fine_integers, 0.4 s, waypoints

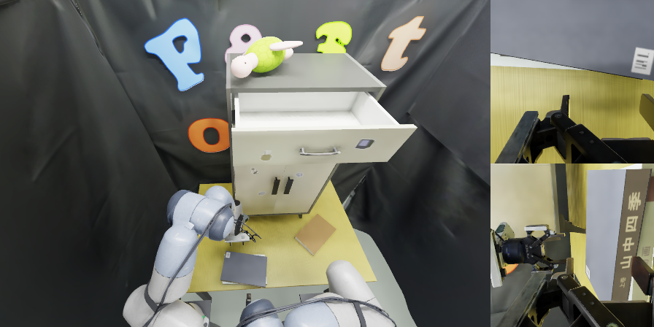R 89 31 126, 97 -8 -22, -22 4 -98, 64. L 367 84 124, -28 -2 -96, 0 100 -2, 74. Camera -55 67 1309, 68 -4 -73, -6 -100 1
8943,3056,12584,-13089,14474,-11385,6388,36650,8429,12417,23,-28572,228,7429

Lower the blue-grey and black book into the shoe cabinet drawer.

7640,4506,9674,-13094,14019,-11674,6419,37097,7443,11855,-546,-28890,-103,7373
